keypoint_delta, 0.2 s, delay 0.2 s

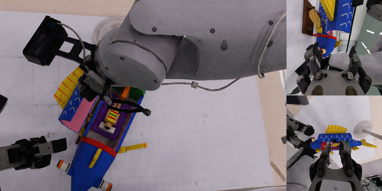R 60 602 201, -20 98 9, 41 0 91, 27. L 13 678 87, 93 24 27, 24 -97 3, 89. Camera 852, 26 92 28, 96 -27 0

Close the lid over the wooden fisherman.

R497513500503501504499501496 L500500500501495500499504500
